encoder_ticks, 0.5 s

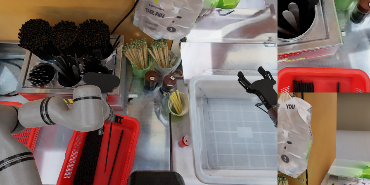R joints 1 108 -42 -122 -110 -76 150, 424 -338 338, 93 22 -29, 23 -97 1, 66. L joints -72 -71 115 110 90 103 -255, 291 131 242, 13 -2 -99, -22 -98 -1, 5. Camera 122 37 975, 35 0 -94, 0 -100 0
2055,3280,1570,659,794,1187,3757,66,1231,1245,3352,3298,3077,3220,-852,5

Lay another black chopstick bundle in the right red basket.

2055,3280,1570,659,794,1187,3757,66,1262,1222,3360,3330,3097,3217,-865,0
